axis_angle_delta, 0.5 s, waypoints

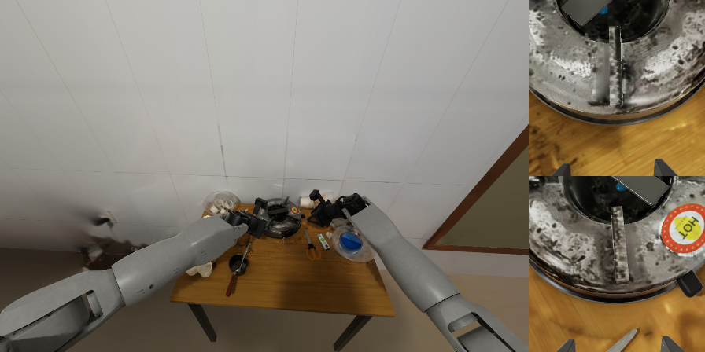R 722 -137 128, 39 56 -73, 82 -57 0, 40. L 677 84 123, 56 -35 -76, -53 -85 0, 39. Base. Camera 153 59 795, 79 1 -62, 1 -100 0

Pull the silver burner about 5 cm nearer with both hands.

right position: 1.0 0.5 0.0; rotation: -0.27 0.38 0.89 1.6; gripper: 3.9
left position: 1.1 -0.3 0.1; rotation: 0.29 -0.43 -0.86 0.9; gripper: 4.0
base: 0.0 0.0 0.0
